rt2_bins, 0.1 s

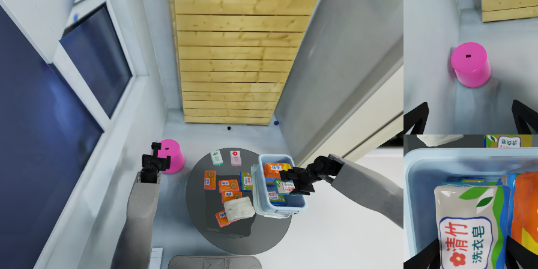R 432 -336 212, 2 24 -97, 100 -5 0, 62. L 590 297 202, 78 9 -62, -1 -99 -15, 89. Base. Camera 157 60 942, 62 1 -78, 1 -100 -1

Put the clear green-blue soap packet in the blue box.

0 129 128 115 128 128 128 132 128 128 128 128 128 128 3 128 128 128
